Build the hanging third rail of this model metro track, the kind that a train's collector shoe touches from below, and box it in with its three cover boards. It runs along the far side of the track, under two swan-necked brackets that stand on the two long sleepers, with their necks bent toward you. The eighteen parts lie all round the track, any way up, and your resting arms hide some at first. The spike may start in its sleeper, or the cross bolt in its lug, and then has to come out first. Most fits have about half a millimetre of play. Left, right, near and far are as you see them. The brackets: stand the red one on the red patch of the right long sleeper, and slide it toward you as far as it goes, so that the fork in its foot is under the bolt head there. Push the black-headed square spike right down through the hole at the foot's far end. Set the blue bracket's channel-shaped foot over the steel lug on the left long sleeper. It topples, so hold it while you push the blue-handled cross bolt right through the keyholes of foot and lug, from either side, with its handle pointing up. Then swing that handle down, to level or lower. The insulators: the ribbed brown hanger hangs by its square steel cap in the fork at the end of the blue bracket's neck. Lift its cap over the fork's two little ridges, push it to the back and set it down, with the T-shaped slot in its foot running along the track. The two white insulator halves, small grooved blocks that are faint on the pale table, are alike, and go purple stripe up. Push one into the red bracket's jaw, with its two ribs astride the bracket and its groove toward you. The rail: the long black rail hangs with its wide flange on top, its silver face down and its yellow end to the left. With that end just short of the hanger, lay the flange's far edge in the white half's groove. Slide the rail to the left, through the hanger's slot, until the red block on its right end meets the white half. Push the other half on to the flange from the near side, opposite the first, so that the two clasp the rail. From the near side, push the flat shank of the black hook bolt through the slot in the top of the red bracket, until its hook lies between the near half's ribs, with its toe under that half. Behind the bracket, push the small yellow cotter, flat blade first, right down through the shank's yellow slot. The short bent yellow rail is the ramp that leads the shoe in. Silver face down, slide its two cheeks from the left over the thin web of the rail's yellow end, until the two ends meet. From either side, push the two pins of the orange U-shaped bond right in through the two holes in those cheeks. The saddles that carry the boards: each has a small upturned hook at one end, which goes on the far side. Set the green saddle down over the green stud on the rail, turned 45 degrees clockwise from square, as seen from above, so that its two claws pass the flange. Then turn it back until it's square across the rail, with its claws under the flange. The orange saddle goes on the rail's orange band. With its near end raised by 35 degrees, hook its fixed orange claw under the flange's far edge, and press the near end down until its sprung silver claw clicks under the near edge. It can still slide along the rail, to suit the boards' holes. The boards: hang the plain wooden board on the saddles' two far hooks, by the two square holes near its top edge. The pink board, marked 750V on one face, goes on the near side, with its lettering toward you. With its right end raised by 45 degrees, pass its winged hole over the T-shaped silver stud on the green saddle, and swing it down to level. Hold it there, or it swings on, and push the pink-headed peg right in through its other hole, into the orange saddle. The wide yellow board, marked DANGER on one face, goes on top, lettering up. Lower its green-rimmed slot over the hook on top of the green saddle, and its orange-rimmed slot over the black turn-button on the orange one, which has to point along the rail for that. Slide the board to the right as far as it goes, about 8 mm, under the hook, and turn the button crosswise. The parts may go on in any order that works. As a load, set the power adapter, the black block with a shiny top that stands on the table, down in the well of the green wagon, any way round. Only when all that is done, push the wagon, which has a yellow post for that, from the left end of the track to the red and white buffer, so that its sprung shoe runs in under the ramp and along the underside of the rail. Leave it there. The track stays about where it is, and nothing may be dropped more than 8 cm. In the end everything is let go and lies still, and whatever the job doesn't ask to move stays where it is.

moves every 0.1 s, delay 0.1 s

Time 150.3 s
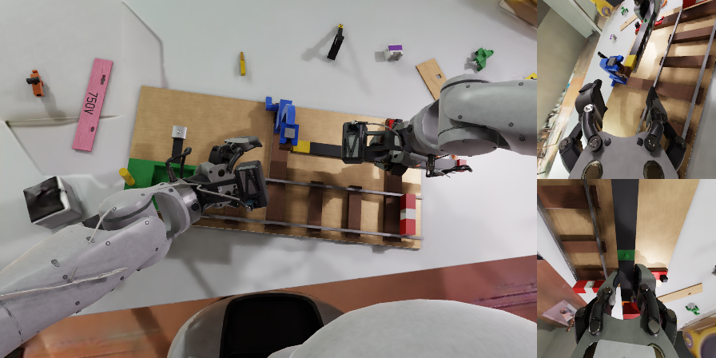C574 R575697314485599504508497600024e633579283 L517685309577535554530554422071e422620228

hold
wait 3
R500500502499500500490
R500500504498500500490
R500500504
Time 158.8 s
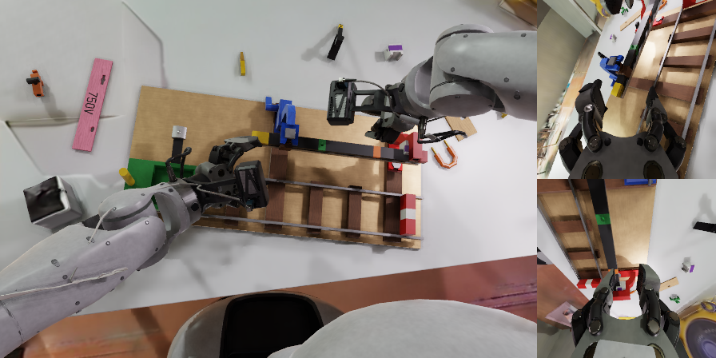C574 R571678329486598510514492599037e626565281 L517685309577535554530554422071e422620228

R573461540510512499500e547483474
R580458534510513501500e551485467
R584456528510514502500e554488460
R585457520510514503500e554495454
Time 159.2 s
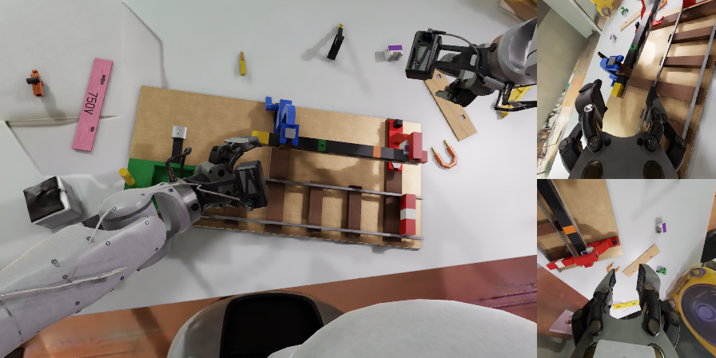C574 R598664341489596524528480594037e642560271 L517685309577535554530554422071e422620228

R581461510510514505500e554503449
R575468501510514508500e551512445
R565475494509513510500e547522445
R554483490508511511500e541532446
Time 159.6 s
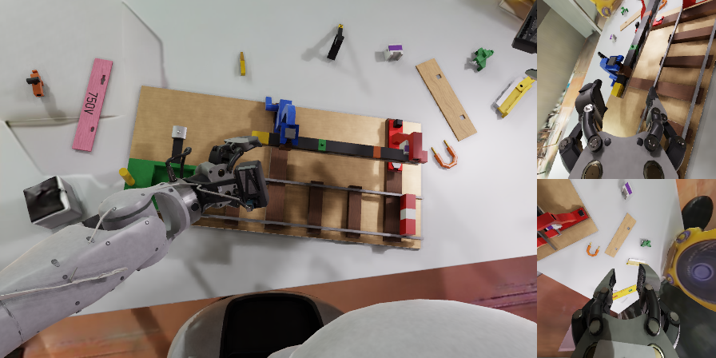C574 R633648343488590541549469582037e664564248 L517685309577535554530554422071e422620228

R541491488508509512500e534541450
R526498488508507514500e527548455
R510502490508505515500e519554462
R497504494508503515500e512558470
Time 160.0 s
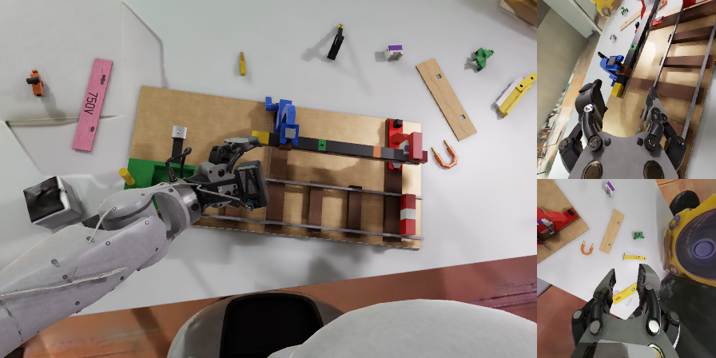C574 R645646339478582553561470573037e675581230 L517685309577535554530554422071e422620228

R484505498508500515500e505559478
R475504501508499515500e499558486
R468501504508497514500e494557493
R463497507508496513500e490551499
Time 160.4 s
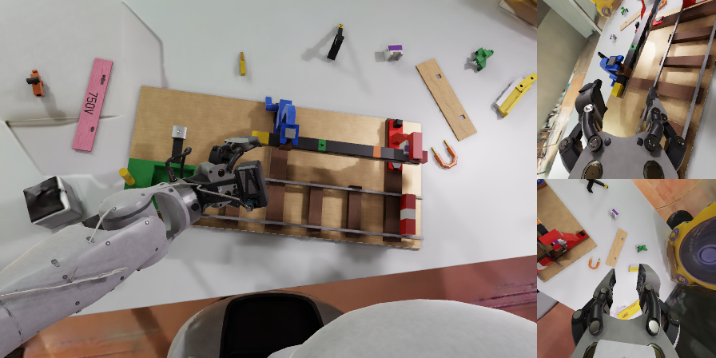C574 R638647338464572560565473571037e676600223 L517685309577535554530554422071e422620228

R463495508507496511500e488543504
R465493507506496510500e487536506
R469493506505496508500e488528507
R477494505504497505500e491520506
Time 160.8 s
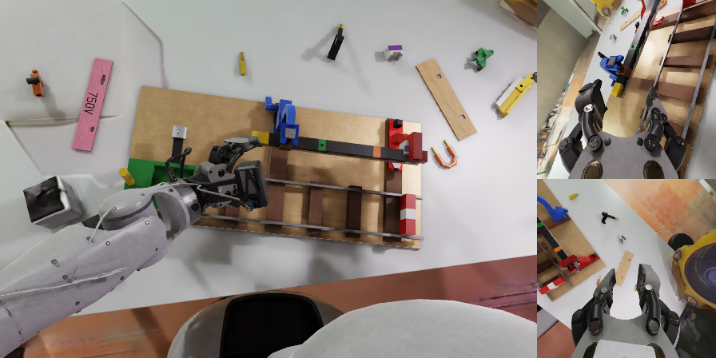C574 R625645341451559564565476572037e672616224 L517685309577535554530554422071e422620228

R486497503502498503500e494511504
R494499501e498505502
hold
hold
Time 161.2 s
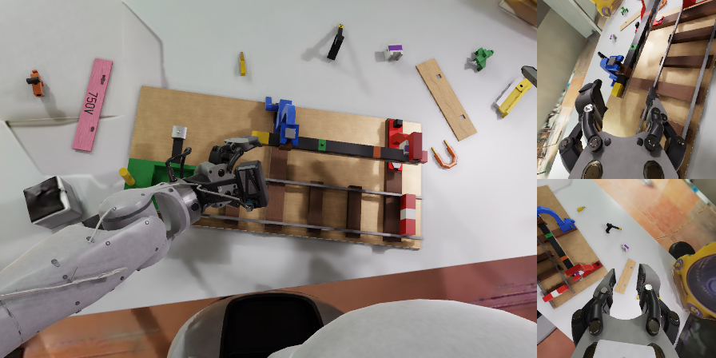C574 R620643343447556564564476573037e670621226 L517685309577535554530554422071e422620228

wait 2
R497508503
R494515506
R487526511499502501500
R483534515499505501500
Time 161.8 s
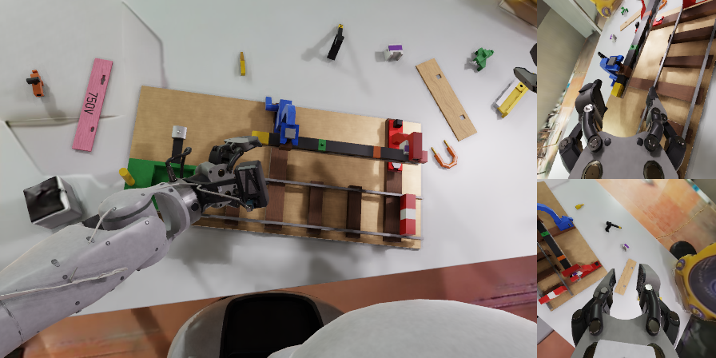C574 R618650345449557565565476572037e667626228 L517685309577535554530554422071e422620228

R478539516496511503500
R477541517494517505500
R475544517493520505505
R473546518492522506505
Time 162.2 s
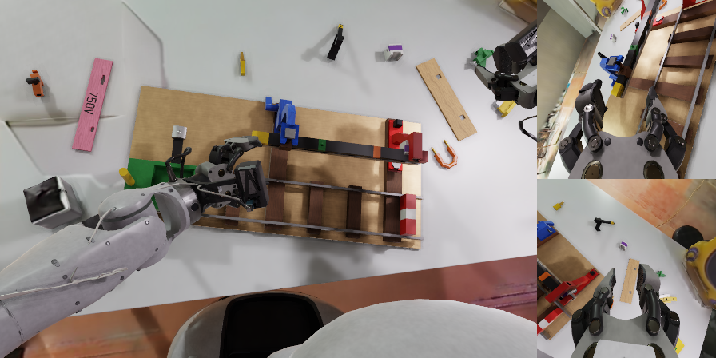C574 R613665352461559571579482558038e659636232 L517685309577535554530554422071e422620228

R471546518491523506505
R471547518491524506500
R471545519493522506500
R471544519493519506500
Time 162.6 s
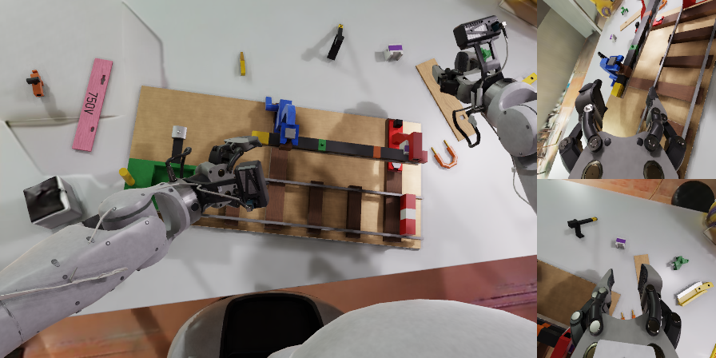C574 R605684361484566574596493527044e642647240 L517685309577535554530554422071e422620228

R476540520495513504500
R480536522497507502500
R489528520498504501500
R494519517
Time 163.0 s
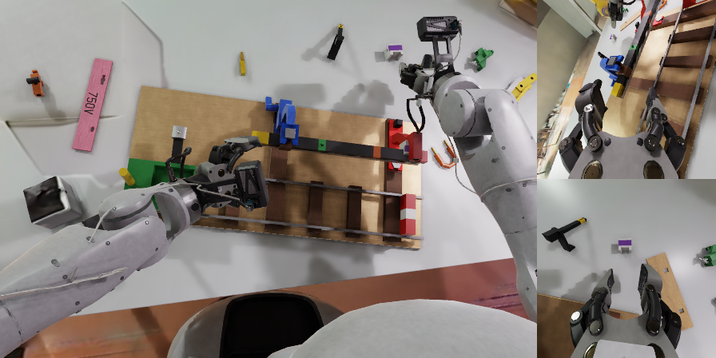C574 R597700369493570571599499511044e627651248 L517685309577535554530554422071e422620228

R497511513
R498508508
R499504504
hold
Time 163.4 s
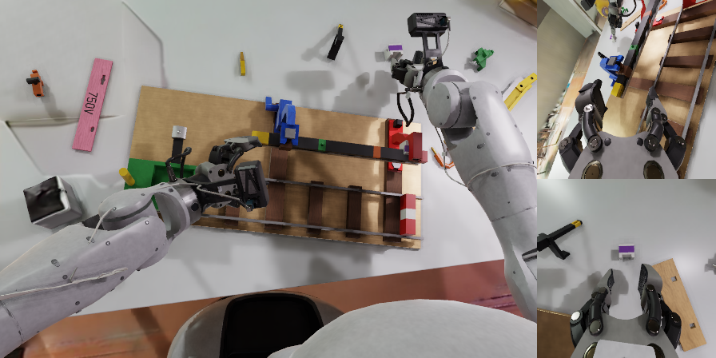C574 R596705374493570571599499510044e623650253 L517685309577535554530554422071e422620228

hold
hold
R499504507500499500500
R498509512500498500500
R499510513
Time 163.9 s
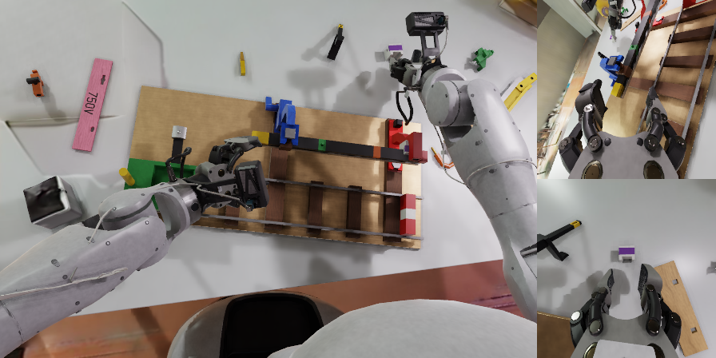C574 R596707376492570571599499512044e621649255 L517685309577535554530554422071e422620228

R499510511
R498509509
R498507507
R499505505
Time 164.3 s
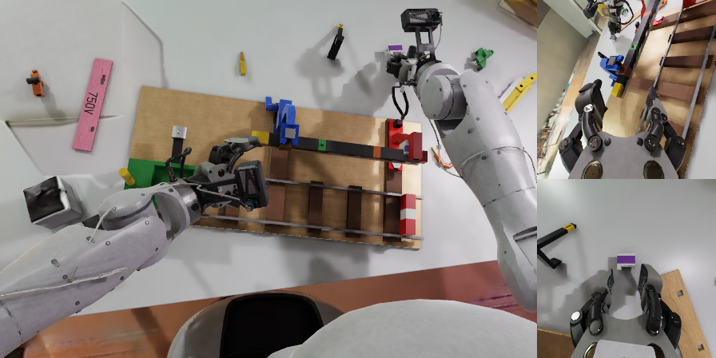C574 R596710380492570571599499512044e618648259 L517685309577535554530554422071e422620228

R500503503
R500501501500500500460
R500500500500500500460
R499500500500500500471
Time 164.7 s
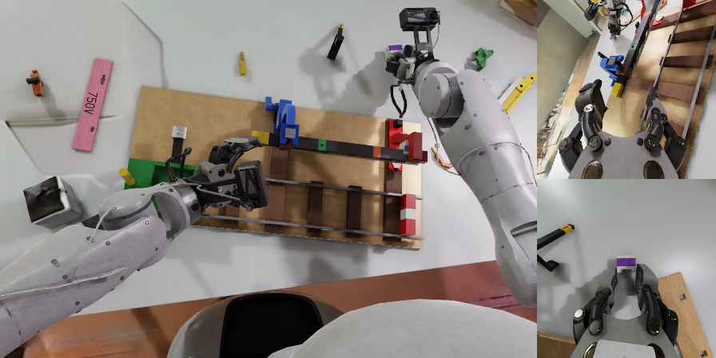C574 R596711381492570571599499512030e617647261 L517685309577535554530554422071e422620228

R500500500500500500471
R500500500500500500471
R500497500
R500494500
R501489500
R503485500
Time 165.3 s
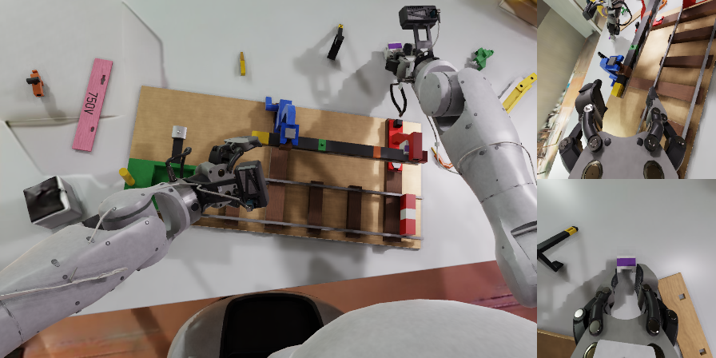C574 R595709381492570571599499512030e618647260 L517685309577535554530554422071e422620228

R503480500
R503476501
R503485501
R502495501
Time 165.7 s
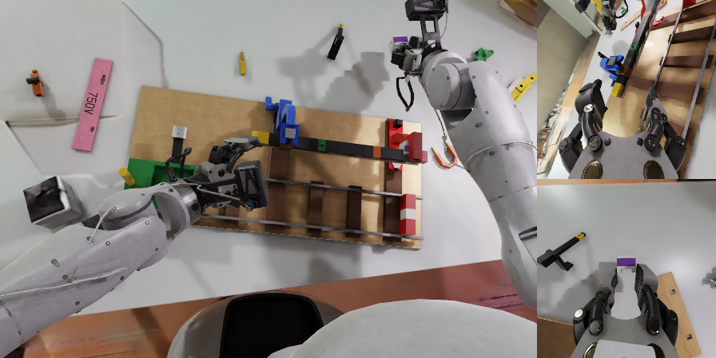C574 R595702381492570571599499512030e620647260 L517685309577535554530554422071e422620228

R502500499
R502500499
R502500500
R503501500
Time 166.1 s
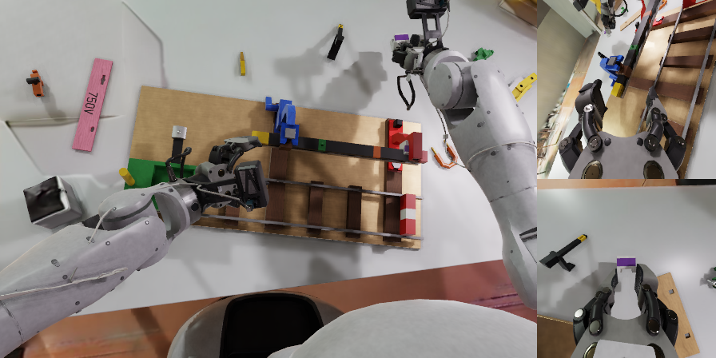C574 R595701381492570571599499512030e620647260 L517685309577535554530554422071e422620228

R502501500
hold
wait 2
R505497494
R510494489
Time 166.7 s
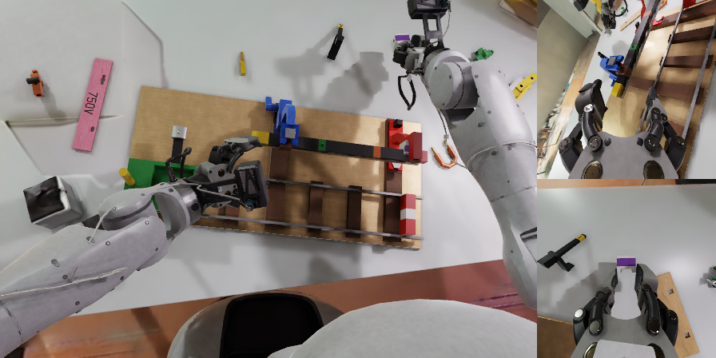C574 R596701380492570571599499512030e621647259 L517685309577535554530554422071e422620228

R518490476500501500490
R524487465500502500490
R527489454500503500490
R528490446500504500490
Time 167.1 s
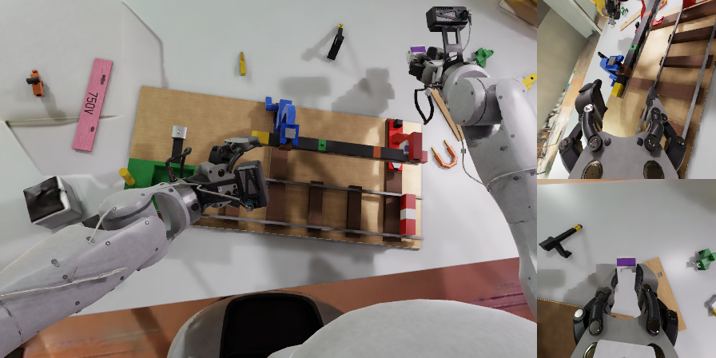C574 R603697369493570571600500509030e630650248 L517685309577535554530554422071e422620228

R525494441500503499490
R523496440500503499490
R520498438499503500490
R518499437499503500490
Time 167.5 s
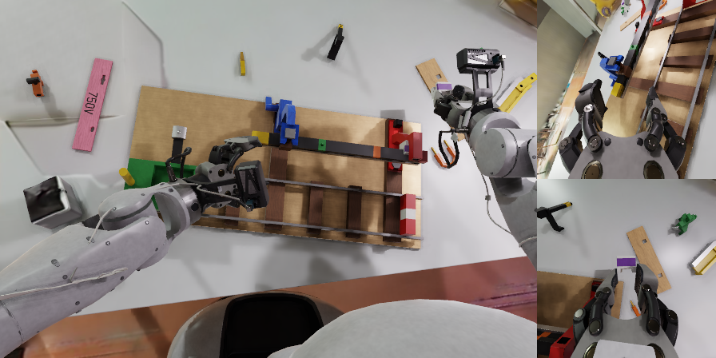C574 R612693346497570572600500503030e642651227 L517685309577535554530554422071e422620228

R513500436499503499490
R509500436499503499490
R500500436499503500490
R494501437499503500490
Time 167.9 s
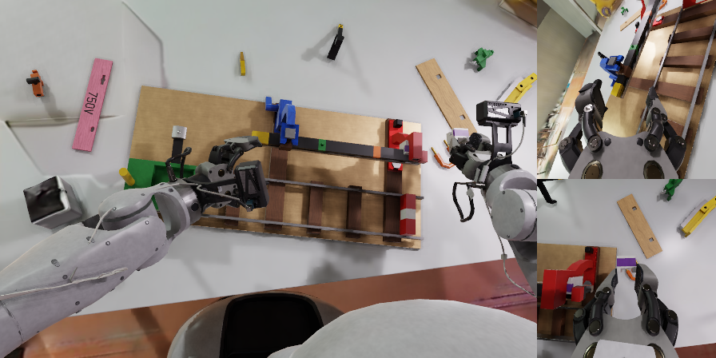C574 R617692318502570571600500497030e649645203 L517685309577535554530554422071e422620228

R482502447499502500490
R475503456499502500490
R461502469499502501490
R453502479499502502490
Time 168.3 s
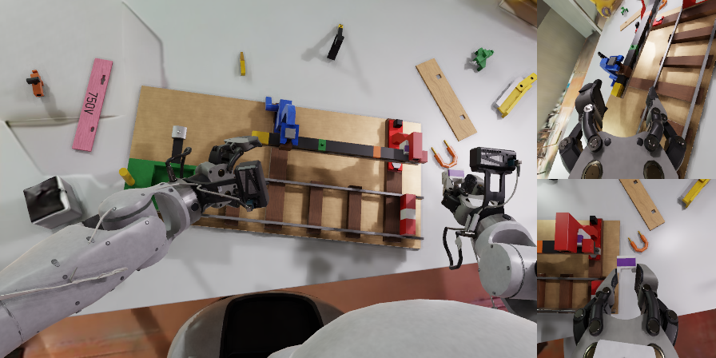C574 R608693301507570571600498492030e646643191 L517685309577535554530554422071e422620228

R450499493e464526502
R453498502500500502490e456529503
R467499510
R478499515
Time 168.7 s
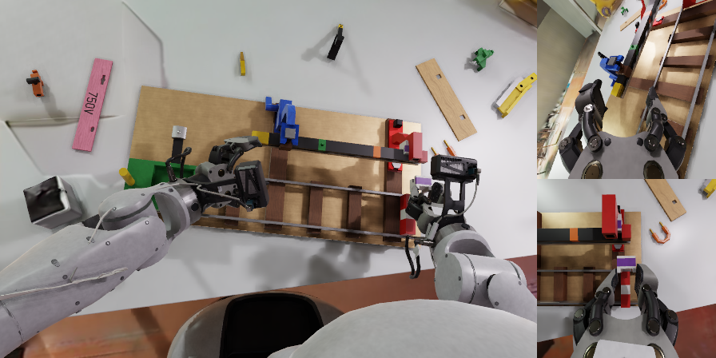C574 R593693300507571570600499491030e636649191 L517685309577535554530554422071e422620228

R491499515e477512506
R496499512e478509500
R500500505
R500499502
